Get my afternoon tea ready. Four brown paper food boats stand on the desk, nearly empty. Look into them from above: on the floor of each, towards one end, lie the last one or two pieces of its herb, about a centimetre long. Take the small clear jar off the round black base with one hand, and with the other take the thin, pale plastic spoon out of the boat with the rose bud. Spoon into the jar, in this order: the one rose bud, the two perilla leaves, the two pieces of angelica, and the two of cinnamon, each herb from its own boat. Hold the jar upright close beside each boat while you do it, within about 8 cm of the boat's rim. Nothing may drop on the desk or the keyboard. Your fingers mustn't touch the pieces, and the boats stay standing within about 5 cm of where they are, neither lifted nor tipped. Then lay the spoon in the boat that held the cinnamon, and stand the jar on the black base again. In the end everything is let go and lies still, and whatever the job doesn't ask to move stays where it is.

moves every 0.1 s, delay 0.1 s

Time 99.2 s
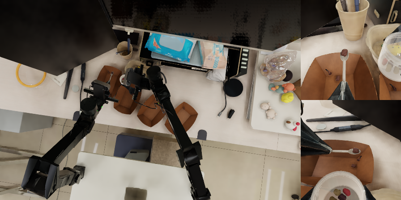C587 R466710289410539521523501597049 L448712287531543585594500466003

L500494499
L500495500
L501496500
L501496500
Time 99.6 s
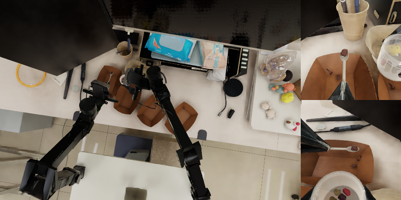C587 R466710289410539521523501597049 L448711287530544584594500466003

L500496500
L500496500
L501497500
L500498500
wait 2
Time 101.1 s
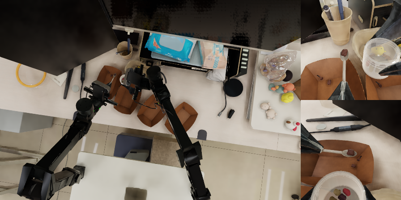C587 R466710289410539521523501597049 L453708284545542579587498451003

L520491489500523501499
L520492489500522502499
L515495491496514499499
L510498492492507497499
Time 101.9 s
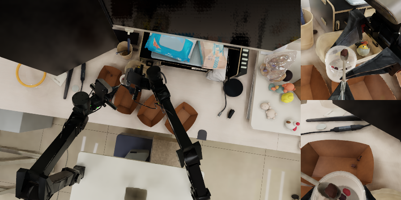C587 R466710289410539521523501597049 L462703279567544559573472438003

L506499496457475463499
L506495498455474463499
L506493500459476466499
L506494500464477469499
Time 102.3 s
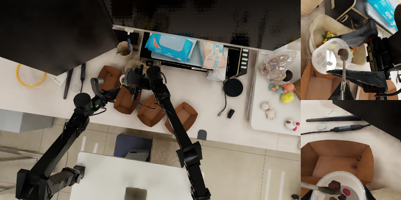C587 R466710289410539521523501597049 L464701278568543558561422487003

L503497501474483478499
L501497502483487485499
L498499503495496497499
L496499504503503505499
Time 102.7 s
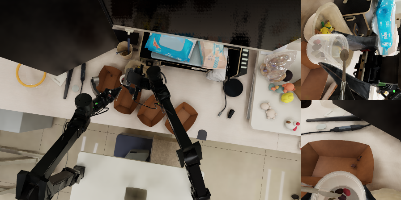C587 R466710289410539521523501597049 L465700278568543559538410522003

L491499507514514517499
L487501509522523526499
L484505510527526531499
L484508508528526533499
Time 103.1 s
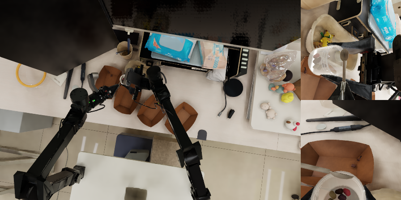C587 R466710289410539521523501597049 L462698281569546556557418497003

L484514503520518531499
L483518499513510529499
L478526497505502531499
L476528495502498533499
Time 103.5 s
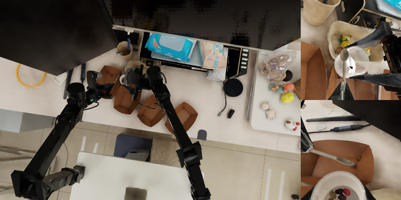C587 R466710289410539521523501597049 L456703283561558554579447469003

L474529495499498533499
L473530495497498533499
L474528496496499530499
L477528495495500528499
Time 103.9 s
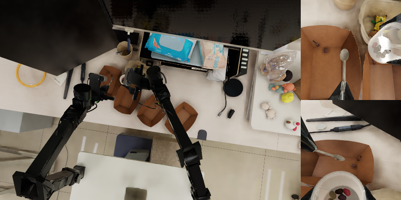C587 R466710289410539521523501597049 L447712281533577555594480470003

L483524499495501519499
L489521502496501512499
L494517504498501506499
L496514505499500504499
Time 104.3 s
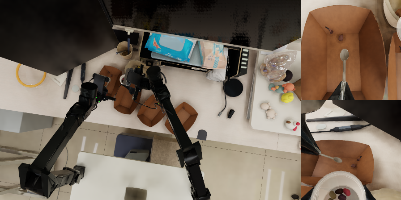C587 R466710289410539521523501597049 L443720281518584551595498470003

L498508505
L498504503
L498501502
L498502501
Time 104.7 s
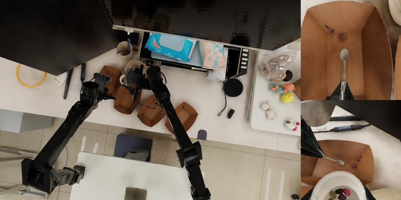C587 R466710289410539521523501597049 L443722282517584551595499470003

L498502500
L498502500
hold
L499502499
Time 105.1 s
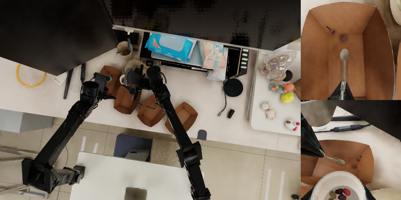C587 R466710289410539521523501597049 L442722282516584551595500470003

L499501499
hold
hold
hold
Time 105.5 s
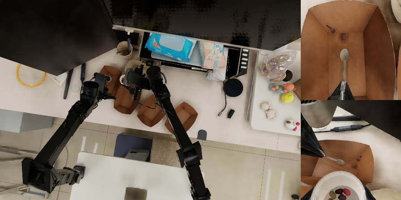C587 R466710289410539521523501597049 L442723282516585550595500470003

hold
L500501501499500500499
L501503503
L501505504497500501499
L501506506496500501499
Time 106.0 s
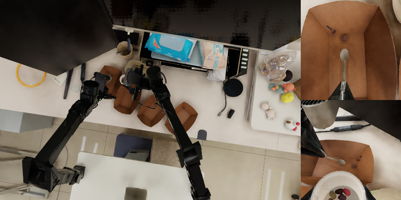C587 R466710289410539521523501597049 L442723283515585550595500470003

L502506506497500501499
L502506506
L502505505
L503503506
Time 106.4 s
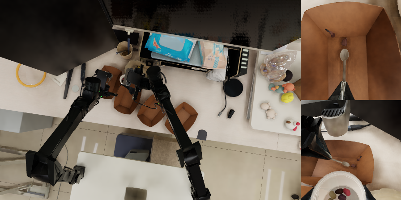C587 R466710289410539521523501597049 L443725285514587547595501470003

L503501507
L503500508
L503500507
L503501507
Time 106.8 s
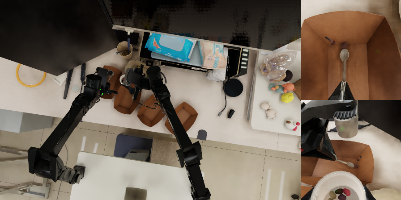C587 R466710289410539521523501597049 L443726288514587547595501470003

L503501506
L503501506
L502501504502500499499
L501501501505500498499
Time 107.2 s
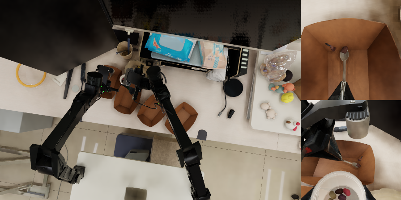C587 R466710289410539521523501597049 L444726291514587547595501470003

L501501501508500497499
L501501500508500496499
L502500501509500496499
L503499502510501496499
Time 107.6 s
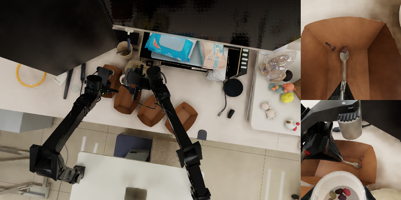C587 R466710289410539521523501597049 L444727291517582555595501470003

L503498503512501496499
L503497503513501495499
L503495504513500495499
L504494505513500494499
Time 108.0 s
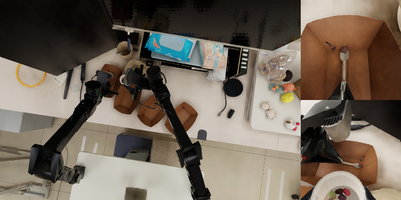C587 R466710289410539521523501597049 L444729291520574564595501470003

L504490505514501494499
L503488505515501494499
L503483503516501494499
L503480503518501493499
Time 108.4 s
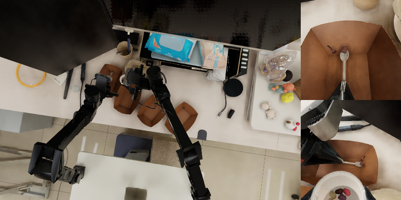C587 R466710289410539521523501597049 L444728292523563574595501470003

L503476502518501493499
L503474502517501493499
L502470500512500495499
L501466498507501497499
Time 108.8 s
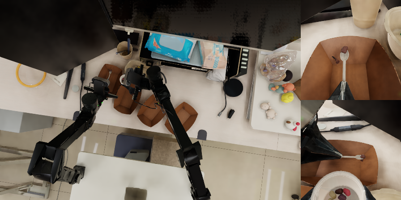C587 R466710289410539521523501597049 L444722292526547584595501470003

L500469498504501498499
L500478496
L501488496
L502490497
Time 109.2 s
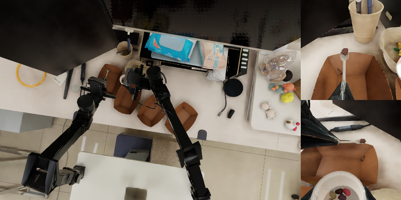C587 R466710289410539521523501597049 L444712291527543586595501470003

L502494498
L502495499
L502496500
L502496500
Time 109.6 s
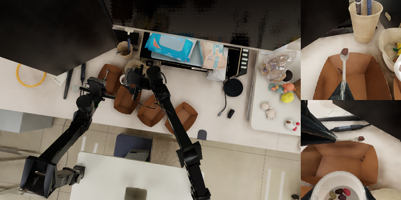C587 R466710289410539521523501597049 L444711291527543586595501470003

L503496500
L502496500
L502496500
L502497500
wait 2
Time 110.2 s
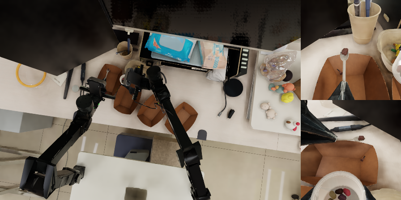C587 R466710289410539521523501597049 L444711291528543586595500469003

hold
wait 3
L502499498500501500499
L505497496500504500499
L512495491500509500499
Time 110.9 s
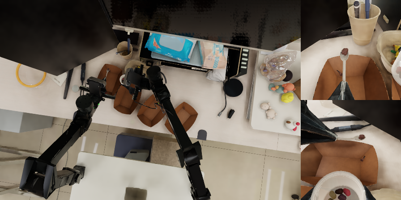C587 R466710289410539521523501597049 L445710291528542586595500469003

L518495486499514500499
L522495483499517501499
L524495482498518501499
L525495481498519502499
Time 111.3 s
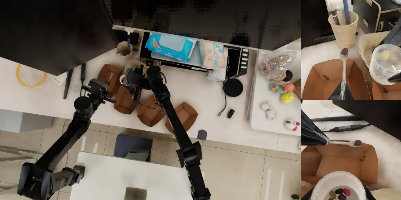C587 R466710289410539521523501597049 L451706287543541581589499454003

L524495482499519502499
L521495485499516501499
L518496487498513500499
L512499491493505495499
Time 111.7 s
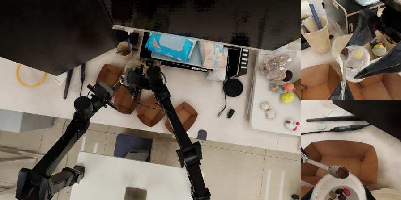C587 R466710289410539521523501597049 L459703281558541570577498436003

L508500494488499491499
L506502495479490483499
L506501494472485476499
L507501495468480468499
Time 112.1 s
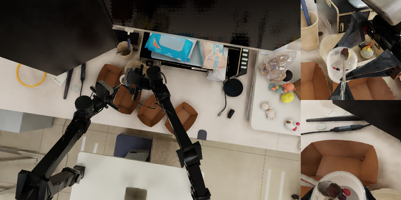C587 R466710289410539521523501597049 L462703279562543565578477441003

L506501496466477464499
L505498498463476462499
L504496499460476462499
L504495500465478466499
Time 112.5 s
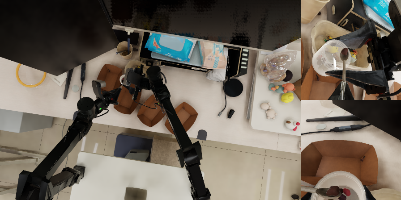C587 R466710289410539521523501597049 L465702278563543565567427483003

L504496500470480470499
L503499500479485479499
L500499501486489486499
L498499502496497497499
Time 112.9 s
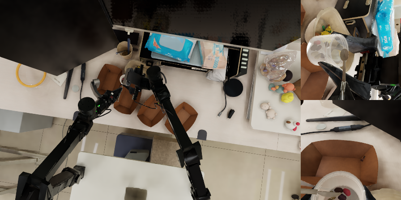C587 R466710289410539521523501597049 L466700278563542565538410522003

L496500503502503505499
L491501505511513517499
L487502507518520526499
L484505509524524532499
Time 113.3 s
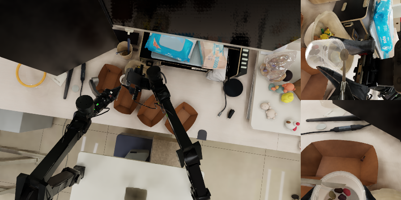C587 R466710289410539521523501597049 L464698280564543564547412513003

L484508508526526535499
L483515507521520534499
L483521506516513531499
L481531507510505530499
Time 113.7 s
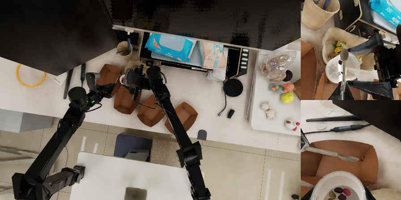C587 R466710289410539521523501597049 L458700283562550560575438475003

L478536508508501530499
L477537509506500531499
L477537509505500531499
L479535507504500528499
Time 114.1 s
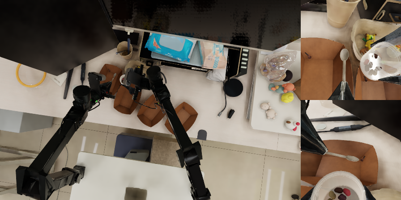C587 R466710289410539521523501597049 L451711286543563565590471468003

L481531507503501525499
L487525505502501518499
L491520503501501511499
L496517502501500506499
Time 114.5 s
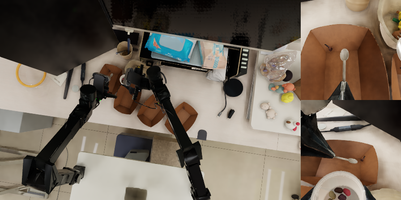C587 R466710289410539521523501597049 L445721288527570566594496467003

L497518501500500504499
L498518500
L498516499
L498510499
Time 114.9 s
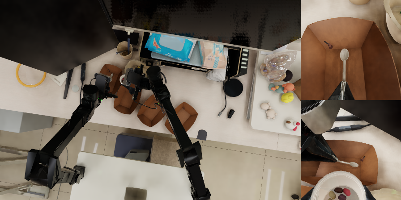C587 R466710289410539521523501597049 L445726289525570567594499466003

L498507499
L498504499
L498505499
L498505498
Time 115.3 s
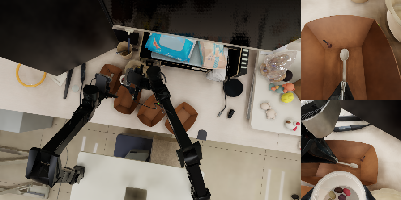C587 R466710289410539521523501597049 L445727289525570567594499466003

L498505498
L498504499
L499503499
hold
hold
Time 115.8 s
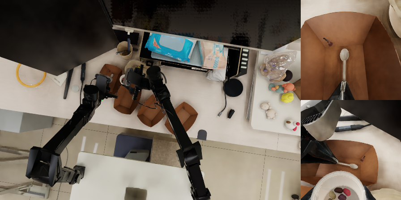C587 R466710289410539521523501597049 L444728289524571567594500466003

hold
R505500498500502500490 L500501499500500500521
R510500497500504500490 L500501499500500500521
R523497496500510500490 L500500500500500500516
R533490496502515501490
R549487494503521501490 L500496499
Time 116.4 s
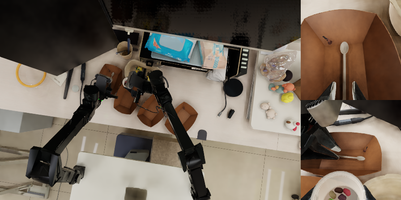C587 R470713285412541525529504596049 L444728288524571566594500466022

R559488492503526501490 L499493498
R569488490503530501490 L498486494
R574488489503532501490 L497480491
R577488489503533501490 L496477489
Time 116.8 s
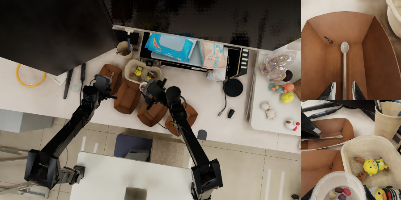C587 R493710280425542552558502581049 L444725287524571566594500466023

R578490490503534501490 L495477488
R579492491503533500490 L493473484
R580493491502533500490 L492469481
R581495492502532500490 L493471482
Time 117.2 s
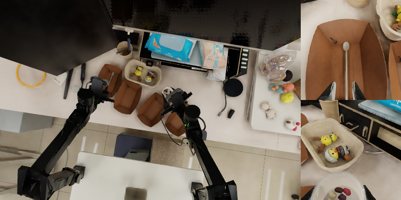C587 R522708275453541578585500552049 L442715282524570567594500466023

R582497494502532501490 L494475484
R582499495502532501490 L495485487
R582499496501531500490 L496490491
R582500498501530500490 L498495495
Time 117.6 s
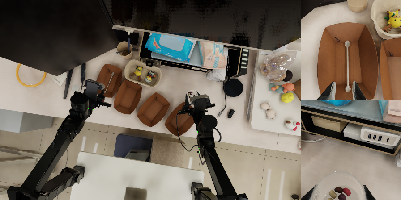C587 R552708273486541590599500515049 L441707277524571567594501466023

R583501499501530500490 L499498498
R582503498501530500490
R580504499501529500490
R571503501502526500490
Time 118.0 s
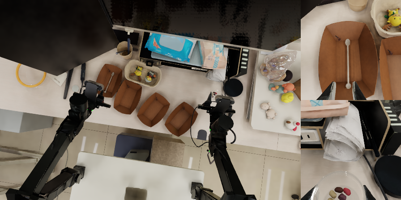C587 R582709273520541589598499479049 L440706277523571566594501466023

R563504502501523499490
R548507508501516499490
R536510514501510500490
R526514520501506500490
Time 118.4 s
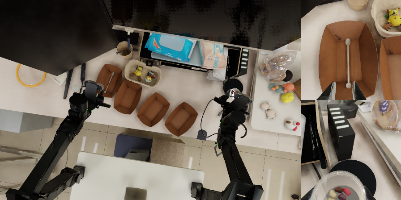C587 R603712276541540582590499456049 L440706277523571566594500466023

R521514524501503500490
R515512519
R511510512
R506509506
